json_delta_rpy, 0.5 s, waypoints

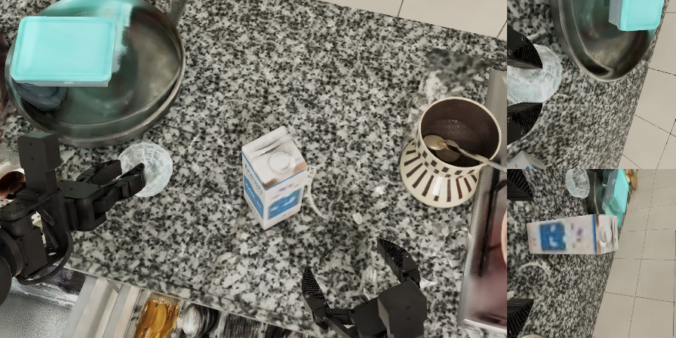R 455 -32 165, 69 60 -41, 66 -75 1, 105. L 492 331 105, 78 -18 -60, 4 -94 33, 40. Camera 165 -1 1062, 38 13 -91, 33 -94 0

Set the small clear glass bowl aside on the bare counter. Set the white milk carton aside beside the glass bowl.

{"right": {"position": {"x": 45.2, "y": 77.2, "z": -11.0}, "rotation": {"roll": -0.7, "pitch": 1.8, "yaw": 8.1}}, "left": {"position": {"x": 10.8, "y": 49.1, "z": -32.8}, "rotation": {"roll": -5.6, "pitch": 9.0, "yaw": 3.5}}}
